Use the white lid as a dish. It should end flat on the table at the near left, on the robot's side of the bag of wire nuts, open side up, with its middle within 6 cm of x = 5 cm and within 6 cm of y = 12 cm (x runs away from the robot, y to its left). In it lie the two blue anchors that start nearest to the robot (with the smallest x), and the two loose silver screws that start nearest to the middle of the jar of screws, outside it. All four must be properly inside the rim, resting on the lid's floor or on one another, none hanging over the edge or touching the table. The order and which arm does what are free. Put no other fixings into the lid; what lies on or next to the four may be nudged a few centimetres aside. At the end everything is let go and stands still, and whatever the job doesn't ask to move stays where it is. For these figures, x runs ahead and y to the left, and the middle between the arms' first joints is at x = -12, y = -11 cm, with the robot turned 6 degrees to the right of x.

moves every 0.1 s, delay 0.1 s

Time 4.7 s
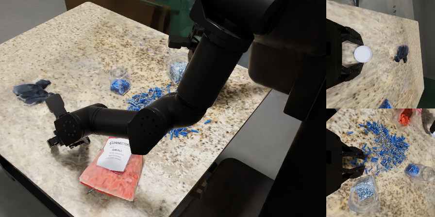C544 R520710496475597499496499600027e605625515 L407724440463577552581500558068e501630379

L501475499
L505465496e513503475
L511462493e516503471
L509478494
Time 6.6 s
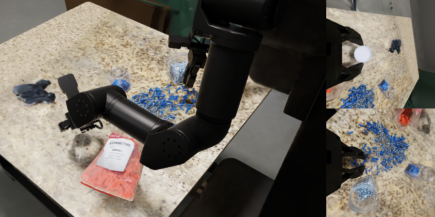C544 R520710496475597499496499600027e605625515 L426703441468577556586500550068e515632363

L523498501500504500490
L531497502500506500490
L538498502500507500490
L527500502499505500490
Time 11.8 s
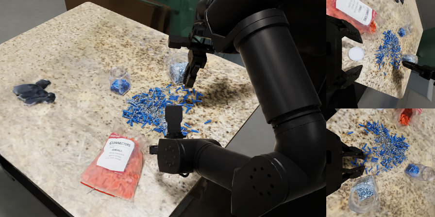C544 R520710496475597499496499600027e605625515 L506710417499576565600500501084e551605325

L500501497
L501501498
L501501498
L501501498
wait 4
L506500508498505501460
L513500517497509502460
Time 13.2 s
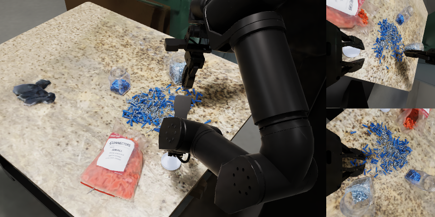C544 R518711496482598496475499597017e593618521 L515711426511584554597504475024e542611327

R487499511505482495500 L519497528495518503494
R486499508505482496500 L519496528496518503500
R488500507504482495500 L519496528496517503500
R489500508504482495500e463471510 L519497527495517503500
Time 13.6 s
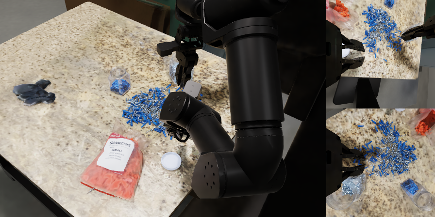C544 R515712498490599497454498589017e581611526 L521711433518588543589504455020e534617333

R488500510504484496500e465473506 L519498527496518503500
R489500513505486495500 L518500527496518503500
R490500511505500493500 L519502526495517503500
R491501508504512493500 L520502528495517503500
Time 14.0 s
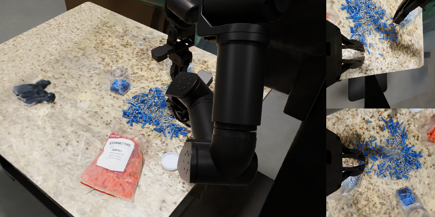C544 R512713504500600503444498583017e568604524 L529711444524593529573502432020e526626346

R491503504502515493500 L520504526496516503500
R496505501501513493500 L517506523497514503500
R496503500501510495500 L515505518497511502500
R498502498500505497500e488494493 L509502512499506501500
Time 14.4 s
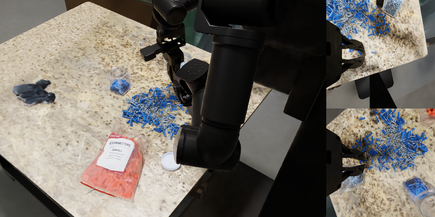C544 R510714506509599505458499591017e561604518 L534713450524595520561501421020e524631356

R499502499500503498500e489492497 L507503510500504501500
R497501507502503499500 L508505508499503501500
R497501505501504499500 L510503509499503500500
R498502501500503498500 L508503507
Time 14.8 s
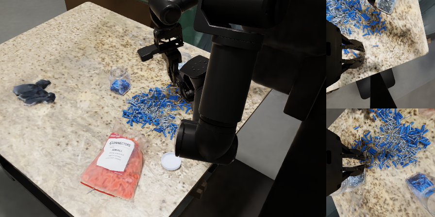C544 R510715507512599505463500593017e557603516 L537715454524595518558500419020e524633361

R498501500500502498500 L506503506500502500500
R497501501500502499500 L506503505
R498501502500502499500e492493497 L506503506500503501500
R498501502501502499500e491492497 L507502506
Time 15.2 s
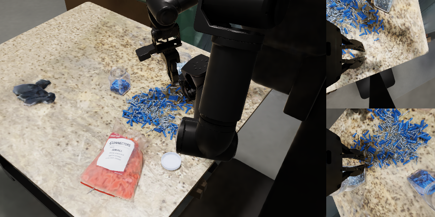C544 R510716507515599503467502594017e555602514 L538716456524596517557500418020e525634364

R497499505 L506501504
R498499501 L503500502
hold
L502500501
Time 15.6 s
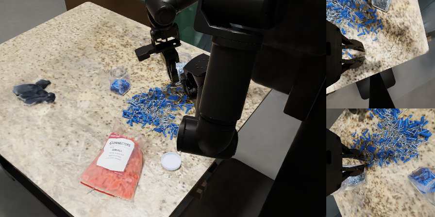C544 R509716509515599505468500595017e553601513 L539716457524596517556500417020e525635365

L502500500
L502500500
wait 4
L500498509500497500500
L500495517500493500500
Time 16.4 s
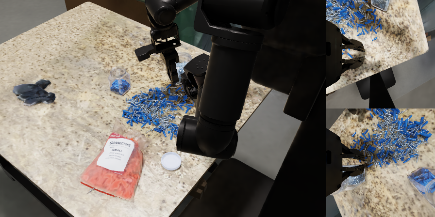C544 R509716509515599505468500595017e553601513 L540716458524596517557500418020e526635367

L501494525500489499500
L501495528500486499500
L499497531500484500500
L497499532500483500500
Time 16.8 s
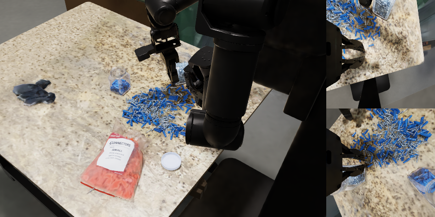C544 R509716509515599505468500595017e553601513 L541714470520595522573500432020e532637377

R499507500 L498504531500487500500e507502531
R499514500e495501493 L497507529500490500500e500501530
R502514500e496501493 L498511516500496501500
R502509502 L501513505
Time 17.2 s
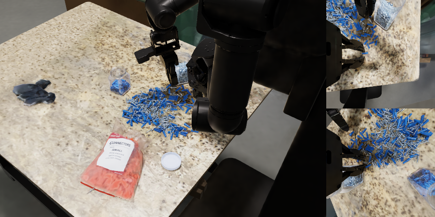C544 R509720508515599505468500595017e552601511 L540718480517595524580501440020e534638386

R500505501 L501513498
R501503500 L500510499e491500502
R501503500 L499507499e488500502
R501503500 L496504499
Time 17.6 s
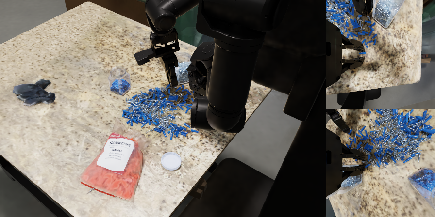C544 R508721509514599505468500595017e551601509 L540721480517595524580501441020e533638387

R501502499
R502502499
R502502499500501500495 L500501500500499499495
R502502500500501500495 L500501500500499499495e493500501
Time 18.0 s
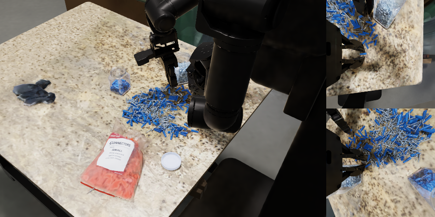C544 R508721509514599505468500595016e551602509 L540721479518595524580500441019e532638387

R502501499499500500494 L500500499500500500494e493500501
R502500501500500500495 L498500500500500501494
R501500502500500500495 L501500500500500500494
R501500500500500500495 L502500500500500499495
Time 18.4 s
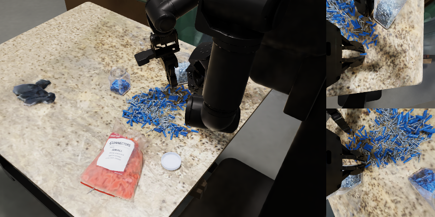C544 R509721508514599504468500595008e551602509 L540721480517595524580501441012e531638387

R500500501500500500495 L501500499500500500495
R501500500500500500495 L499500499500500500495
R500500500500500500495 L500500500500500500495
R500500500500500500495 L500500500500500500495
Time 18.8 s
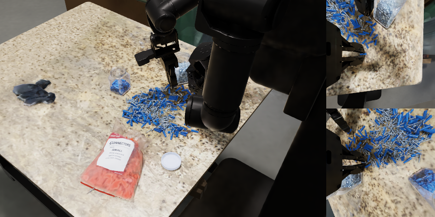C544 R509721508514599504468500595006e551602510 L540722479518595524581500441006e531638387

R500500500500500500507 L500500500500500500495
L500500500500500500495
R501499498 L501494500500500500507
R502498495 L502489499
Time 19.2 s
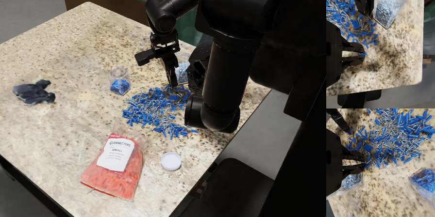C544 R509721508514599505468500595007e552602510 L540721479518596524581500441006e530638387

R502491492 L503486499
R501485491 L504485498
R498480488 L505484497e489499499
R497477486 L506484496e488499500
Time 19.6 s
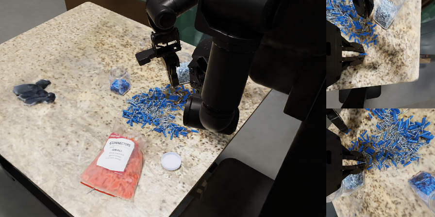C544 R510715504515599505468500595007e553601512 L542714477518595524581500441006e529638386

R497485491 L503490499
R498495497 L502497500
hold
hold
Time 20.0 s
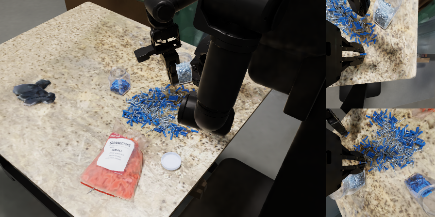C544 R509713502514599505468500595007e553601513 L543713477518595524581500441006e527637385

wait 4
L495496490499498501500
L490493480498496501500
L488493472496496501500
L487493469496495501500
